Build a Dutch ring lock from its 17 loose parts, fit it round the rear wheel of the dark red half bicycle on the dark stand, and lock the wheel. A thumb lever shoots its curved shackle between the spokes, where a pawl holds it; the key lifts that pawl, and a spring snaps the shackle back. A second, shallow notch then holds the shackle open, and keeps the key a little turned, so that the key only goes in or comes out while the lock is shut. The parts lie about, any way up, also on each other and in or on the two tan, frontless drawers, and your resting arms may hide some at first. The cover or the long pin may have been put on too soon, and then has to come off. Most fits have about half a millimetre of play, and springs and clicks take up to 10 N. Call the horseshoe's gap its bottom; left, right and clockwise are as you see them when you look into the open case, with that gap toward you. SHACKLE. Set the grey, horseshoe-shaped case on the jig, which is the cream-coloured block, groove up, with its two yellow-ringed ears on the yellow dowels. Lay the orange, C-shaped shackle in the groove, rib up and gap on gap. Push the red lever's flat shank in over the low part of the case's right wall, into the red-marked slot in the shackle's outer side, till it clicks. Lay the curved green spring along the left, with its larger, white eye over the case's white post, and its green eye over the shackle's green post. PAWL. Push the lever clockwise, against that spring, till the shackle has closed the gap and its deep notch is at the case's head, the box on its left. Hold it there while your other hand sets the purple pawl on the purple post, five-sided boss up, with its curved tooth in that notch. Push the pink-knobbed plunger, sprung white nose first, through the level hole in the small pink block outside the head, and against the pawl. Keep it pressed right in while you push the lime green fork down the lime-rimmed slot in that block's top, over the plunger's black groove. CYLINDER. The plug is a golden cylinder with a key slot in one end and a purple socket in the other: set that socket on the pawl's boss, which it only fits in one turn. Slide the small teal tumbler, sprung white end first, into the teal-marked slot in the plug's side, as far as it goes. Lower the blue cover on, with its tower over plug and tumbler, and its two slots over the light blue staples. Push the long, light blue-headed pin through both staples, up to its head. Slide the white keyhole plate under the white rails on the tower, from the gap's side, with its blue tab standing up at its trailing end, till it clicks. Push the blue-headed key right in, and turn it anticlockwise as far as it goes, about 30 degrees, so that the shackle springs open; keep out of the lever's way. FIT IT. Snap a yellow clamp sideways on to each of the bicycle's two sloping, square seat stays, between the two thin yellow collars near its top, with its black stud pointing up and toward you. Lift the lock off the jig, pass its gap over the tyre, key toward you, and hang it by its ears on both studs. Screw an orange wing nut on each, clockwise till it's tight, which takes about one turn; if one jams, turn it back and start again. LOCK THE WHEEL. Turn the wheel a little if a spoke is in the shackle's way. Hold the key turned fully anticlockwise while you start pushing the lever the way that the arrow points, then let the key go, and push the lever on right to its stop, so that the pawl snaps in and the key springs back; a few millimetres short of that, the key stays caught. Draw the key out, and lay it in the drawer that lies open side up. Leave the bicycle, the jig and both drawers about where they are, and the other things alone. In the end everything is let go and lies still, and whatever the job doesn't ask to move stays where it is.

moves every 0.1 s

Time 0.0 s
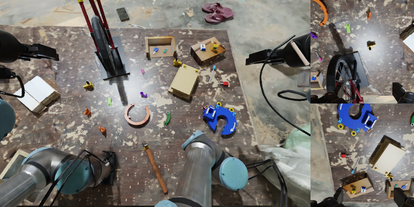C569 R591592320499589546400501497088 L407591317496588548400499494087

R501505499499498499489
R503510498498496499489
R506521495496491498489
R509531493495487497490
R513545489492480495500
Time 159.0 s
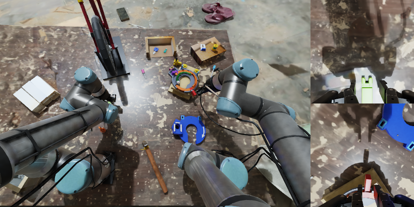C569 R565663326486596522416500446024 L429694317500600501400500493045

hold
hold
hold
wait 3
L500500500500500500460
L499500500500500500460
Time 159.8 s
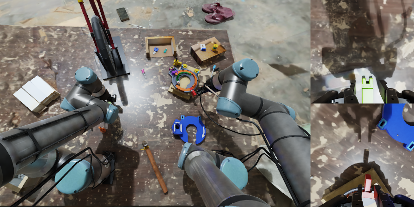C569 R565663326486596522416500446024 L429695316500600500400500493045

L499500500500500500460
hold
L499500500500500500468
L500500500500500500480
L500500500500500500480
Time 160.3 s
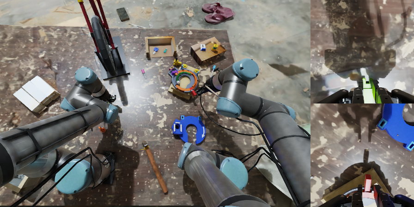C569 R565663326486596522416500446024 L429695316500600500400500493019

L500500500500500500480
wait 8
R498497504501499502514 L500493500
R495494508502498504514 L500486500
R489485516504497509514 L501473500500501499490
R484478524505496513513 L502461501
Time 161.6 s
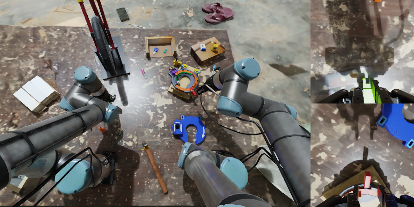C569 R563662327482596523416498445038 L429692316500600500400500493020

R477467535508494519500 L506449503498505498490
R471459544510493524500 L510441505496508497490
R464449554512491529500 L517429508493514494490
R460441561514490533500 L523420511491519492490
R459439562514489534500 L529409513489523490490
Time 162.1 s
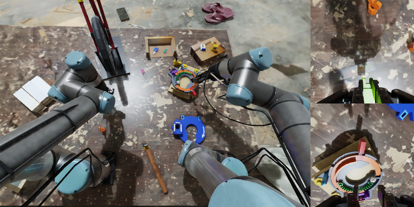C569 R554649341457585530423483438038 L433674318504600495400504503020

R460439561514489534500 L532401514488526489490
R465446554512491530500 L534397514487527488490
R470453547511492526500 L535395514487528488490
R477463537508494520500 L535404514487528487490
R483472528506496515500 L535414515488528486490
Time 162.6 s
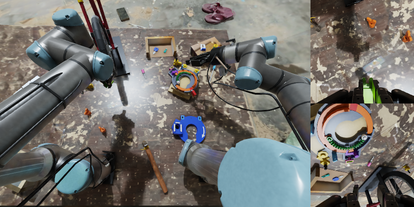C569 R543634356431564533437470429038 L443645323512597479406518530020

R489482518504497510500 L536430515488527485490
R493489511503498506500 L537443516489527483490
R496495506502499503500 L540458518489527481490
R498498503 L542469519489528479490
L548480522488530475490
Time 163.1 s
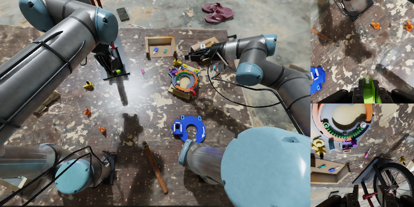C569 R541631359426559534440468427038 L454628328521590463423539551020

L553487524487532471490
L559492527487533466490
L564494530488534461490
L568496532489532457490
L571496534491530454490
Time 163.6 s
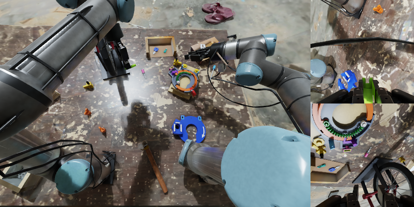C569 R541630360426558534440468426038 L472626336535574442464567564020

L574497535493527451490
L575497536495524449490
L574498535498519450490
L572498535499515451490
L569504533502510453490
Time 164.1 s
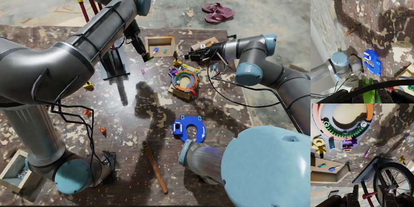C569 R541630360426558534440468426038 L493625347551549429517575564020

L566509532503507456490
L564521531505503458490
L564530531507500459490
L562541530508498461490
L560549530509496463490
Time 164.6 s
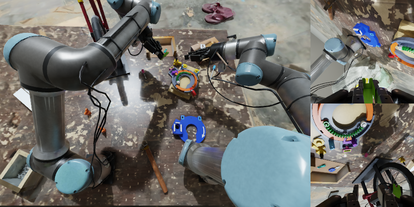C569 R541631360426558534440468426038 L513632356565527429550556567020

L553549526508495468490
L547546523508495472490
L536537518506496479490
L528529514505497484490
L518519509503498490490
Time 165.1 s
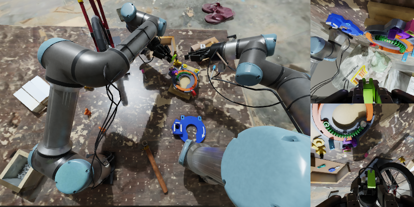C569 R541631360426558534440468426038 L525644363574513434559535573020

L511511505502499494490
L507506503501499497490
L504503501
L502501501
hold
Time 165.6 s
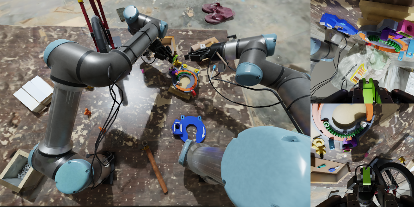C569 R541631360426558534440468426038 L527646364575511435559532574020

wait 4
R495503503
R490507505
R480515510
R471523514
R468525515
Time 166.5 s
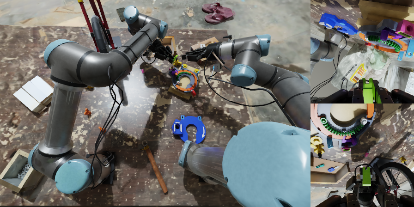C569 R537633362426558534440468426038 L527646364575511435559532574020

R468526515
R473522512
R478519510
R482515508
R485513507
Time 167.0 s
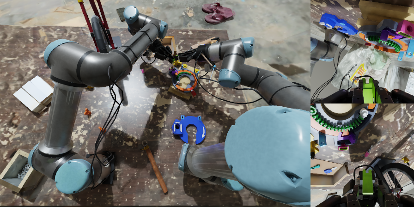C569 R529639365426558534440468426038 L527646364575511435559532574020

R490509505
R494507503
R497504501
R498503500
R499502500
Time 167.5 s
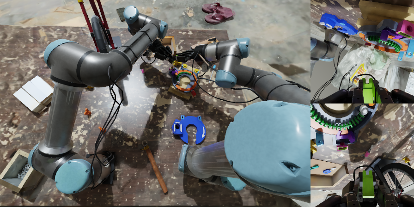C569 R527641366426558534440468426038 L527646364575511435559532574020

R499502500
hold
hold
hold
hold
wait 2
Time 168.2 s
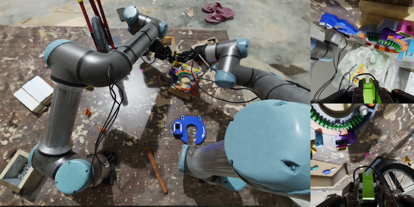C569 R527641366426558534440468427038 L527646364575511435559532574020

R500500500500500500462
R500500500500500500462
R500500500500500500462
hold
R500500500500500500478
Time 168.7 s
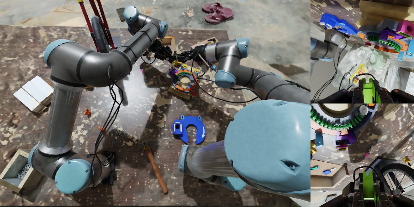C569 R527641366426558534440468427020 L527646364575511435559532574019

R500499500500499500480
R500499500500499500480
R500499500500499500480
hold
hold
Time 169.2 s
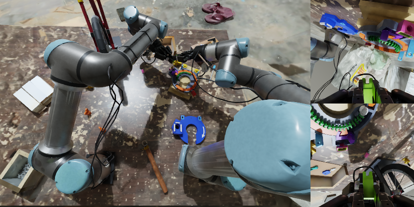C569 R527641366426559533441468426020 L527646364575511435559532574019

hold
hold
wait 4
L501500500500500500514
L501500500500500500514
L501500500500500500514
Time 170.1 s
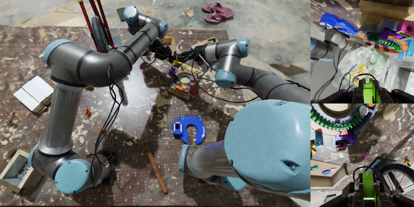C569 R527641366426559533441467426020 L527646364575511435559532574022

L501500500500500500514
L500500500500500500509
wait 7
L496500503
L493499506
L486498512
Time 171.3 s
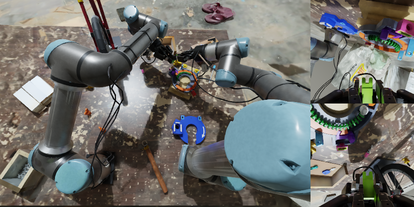C569 R527641366426558533441468426020 L527646365575511435559532574033

L480499518
L475498522
L473498524
L475498522
L478498518
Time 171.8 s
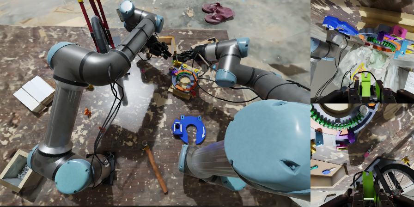C569 R527641366426558533441468426020 L520645371575511435559532574033

L485499513
L490500508
L494500505
L497501502
L498501501
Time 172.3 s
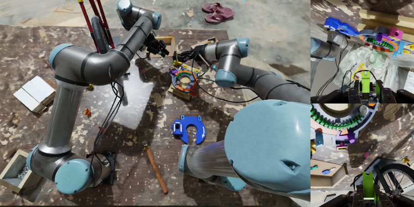C569 R527641366426558533441468426020 L518645373575511435559532574033

L498501501
hold
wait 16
L499500500498501503509
L497500500497501506509
L492501501493502514509
